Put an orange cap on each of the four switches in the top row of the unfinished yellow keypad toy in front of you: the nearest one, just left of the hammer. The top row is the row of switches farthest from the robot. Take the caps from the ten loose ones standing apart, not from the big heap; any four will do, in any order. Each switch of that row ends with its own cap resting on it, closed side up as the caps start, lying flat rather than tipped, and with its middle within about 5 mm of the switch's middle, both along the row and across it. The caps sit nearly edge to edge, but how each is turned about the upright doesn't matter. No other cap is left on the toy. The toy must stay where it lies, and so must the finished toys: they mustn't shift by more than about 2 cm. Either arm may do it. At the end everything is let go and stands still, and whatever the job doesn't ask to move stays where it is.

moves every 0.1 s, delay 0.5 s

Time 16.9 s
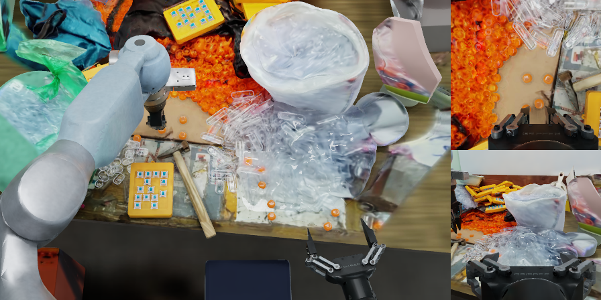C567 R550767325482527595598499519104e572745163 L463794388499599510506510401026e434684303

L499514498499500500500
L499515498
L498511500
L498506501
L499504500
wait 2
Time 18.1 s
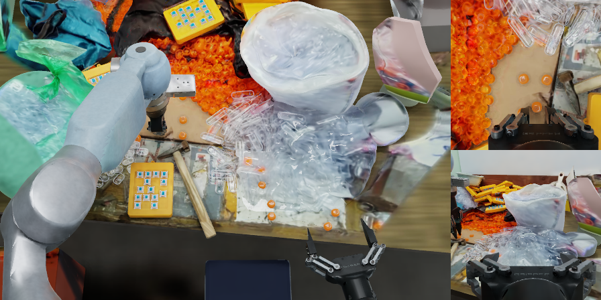C567 R550767325482527595598499519104e572745163 L462800387499600509506509401026e436689303

hold
L500501500500500500486
L500501500500500500486
L500501500500500500490
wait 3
L500498500500500500506
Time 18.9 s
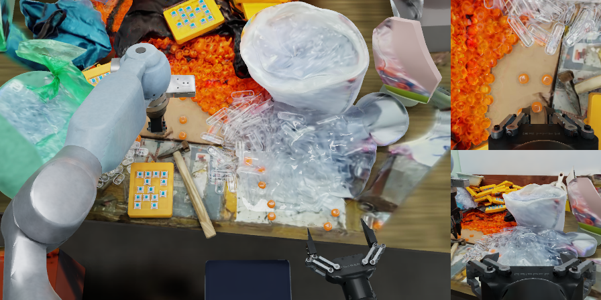C567 R550767325482527595598499519104e572745163 L462801387499600509506509401020e436689303

L500497500
L500497500
L500497501
L499497501
L499497501
L499498501
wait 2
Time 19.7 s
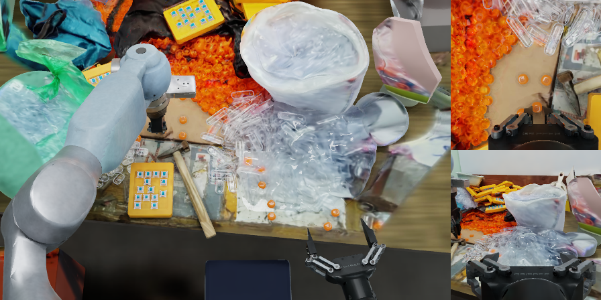C567 R550767325482527595598499519104e572745163 L462801387499600509506509401017e436689303

hold
L500496500
L500494500
L499487497
L498482493500501500500
L495480482500502499500
L494482472
L491489459499503499500
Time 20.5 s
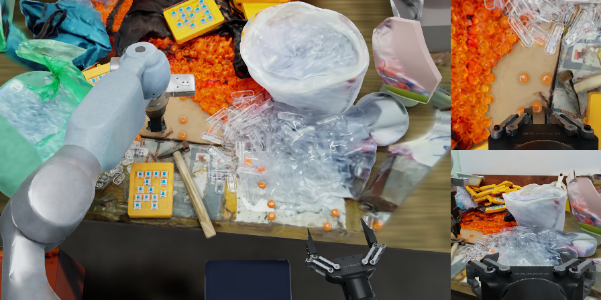C567 R550767325482527595598499519104e572745163 L462799387499600509506509401017e435687302

L492494451500504499500
L492501452499504500500e458488482
L494504458499504500500
L499505471499503499500
L497504479
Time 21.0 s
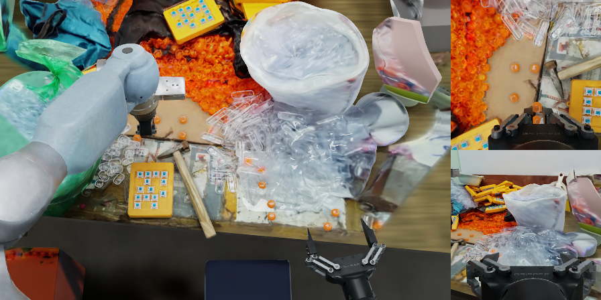C567 R550767325482527595598499519104e572745163 L457791380499600510506510401017e422678300

L499502488
L499501493e500491499
L500500498e503491501
hold
hold
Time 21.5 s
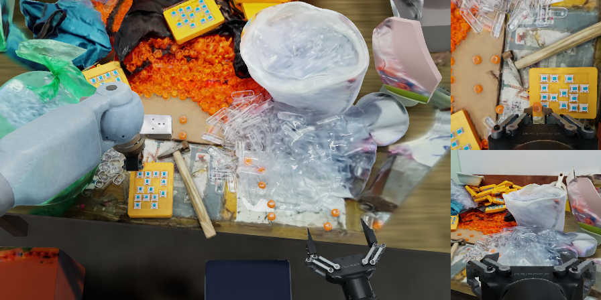C567 R550767325482527595598499519104e572745163 L453792361500600509501509400017e406672293

L502501500
L502500500
hold
hold
hold
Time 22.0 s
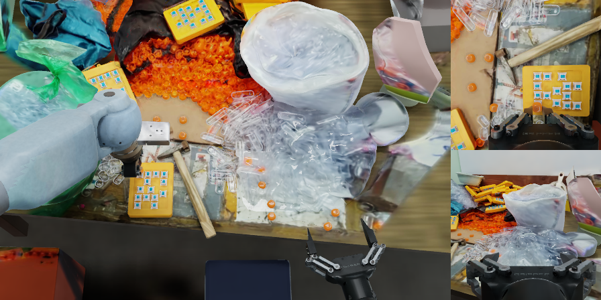C567 R550767325482527595598499519104e572745163 L452792359500600509501509400017e405670292

L500504499
L499508499
L498510499
L497510499
L497507500e505495502
L497505499e506492502
L496500501
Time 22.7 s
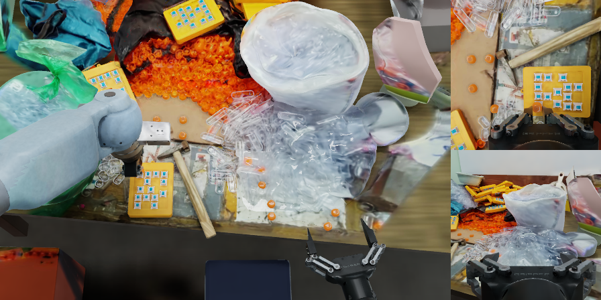C567 R550767325482527595598499519104e572745163 L452793359500600509501509400017e405670292

L498499502
hold
hold
L499500501501500500514
L499500500501500500511
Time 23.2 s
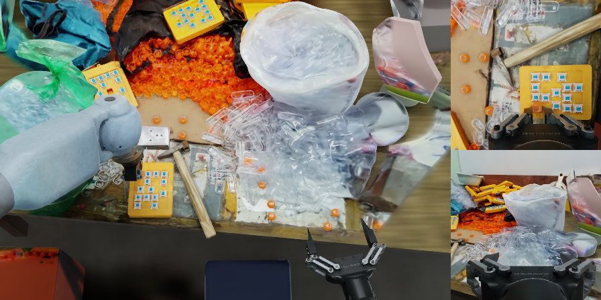C567 R550767325482527595598499519104e572745163 L452796358500600509501509400017e406670293

L499498499500500500508
L500497500e506491502
L500493502e507487502
L499490504
L502487516501494501500
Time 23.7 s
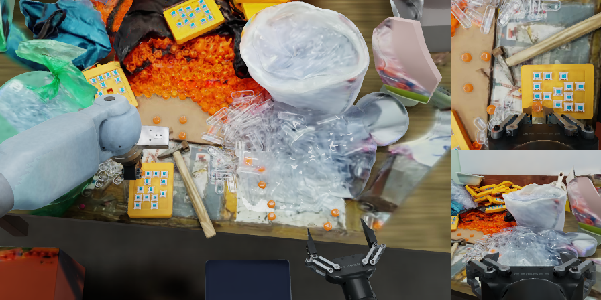C567 R550767325482527595598499519104e572745163 L451796359500600510501510400023e407669293

L506485526502489501500
L511489544504484500500
L512497555505480500500
L512505558505479501500e549525520
L510510556504480501500e555531518
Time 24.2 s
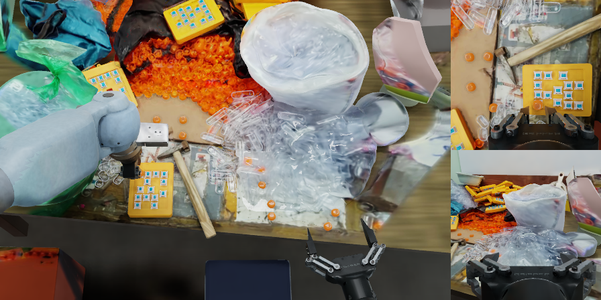C567 R550767325482527595598499519104e572745163 L451793360500600509502509400027e410667294

L503512543503485502500
L499513530503488501500
L498510516502494501500
L499507507
L498504502
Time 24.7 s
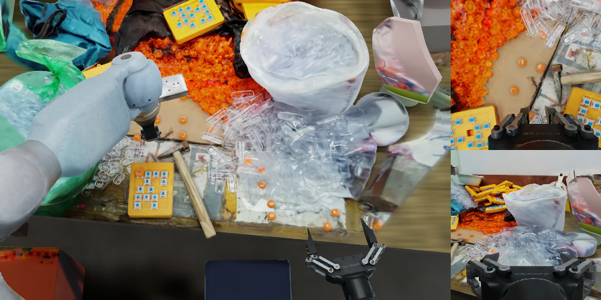C567 R550767325482527595598499519104e572745163 L459790382496599514532515406027e425673300

L498503500
L499502499
L499502499
L499502500
L499502500
